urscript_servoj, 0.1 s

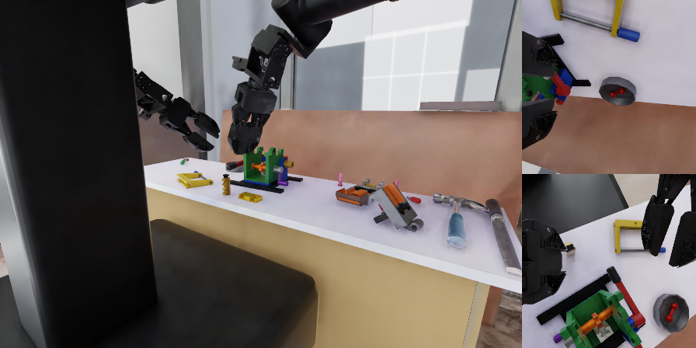R joints -28 -46 77 -127 -61 60 -25, 164 -28 123, 7 40 -91, 90 -42 -12, 0. L joints 28 47 -50 -121 130 -39 -9, 227 132 127, 75 -29 -60, 63 4 77, 29. Camera -368 -459 231, 80 55 -25, 57 -82 0
servoj([-0.4886, -0.7975, 1.3389, -2.2245, -1.0722, 1.0417, -0.4353]) # right
rq_move(255) # right
servoj([0.4866, 0.8249, -0.8798, -2.1073, 2.2651, -0.6848, -0.1600]) # left
rq_move(166) # left

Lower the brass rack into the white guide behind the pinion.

servoj([-0.5649, -0.7087, 1.4099, -2.2253, -1.0302, 1.1811, -0.4253]) # right
rq_move(162) # left
